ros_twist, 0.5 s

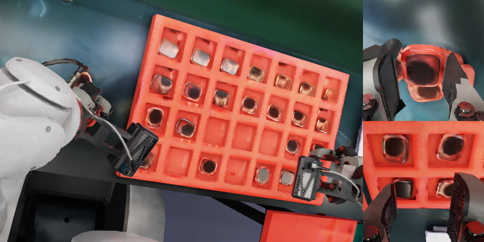R 229 -306 117, 0 0 -100, 100 2 0, 39. L 235 128 68, 4 -44 -90, -92 33 -20, 30. Camera 254 252 709, 1 -41 -91, 22 -89 40

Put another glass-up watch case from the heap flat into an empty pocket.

right_twist: {linear: {x: 0.035, y: -0.035, z: 0.009}, angular: {x: 0.00, y: 0.00, z: 0.00}}
right_gripper: {position: 0.039}
left_twist: {linear: {x: -0.049, y: -0.208, z: -0.001}, angular: {x: 0.47, y: 0.13, z: 0.43}}
left_gripper: {position: 0.017}
